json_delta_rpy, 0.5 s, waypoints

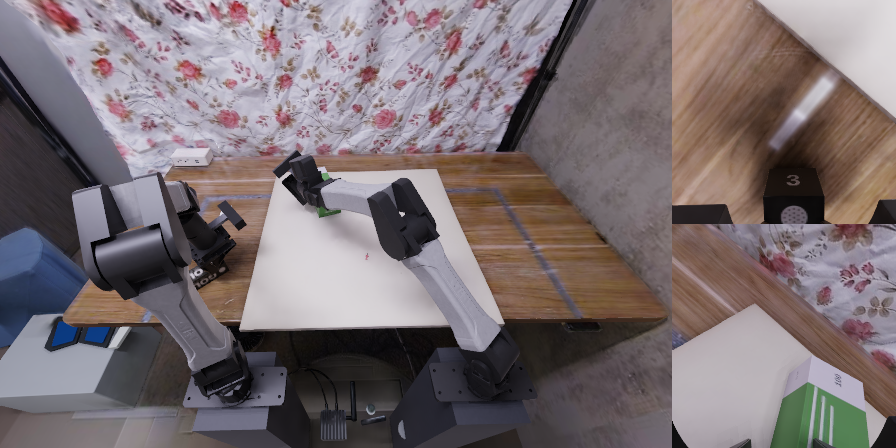R 567 125 57, 86 28 -43, 47 -76 45, 49. L 279 383 30, 16 -12 -98, -75 -66 -4, 32. Camera -149 37 634, 69 0 -72, -2 -100 -2

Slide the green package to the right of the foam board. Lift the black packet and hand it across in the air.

{"right": {"position": {"x": -34.0, "y": -142.0, "z": -17.6}, "rotation": {"roll": -1.6, "pitch": 4.1, "yaw": -3.2}}, "left": {"position": {"x": -8.5, "y": -3.0, "z": -12.9}, "rotation": {"roll": -0.5, "pitch": 2.5, "yaw": 0.5}, "grip": 0.00}}
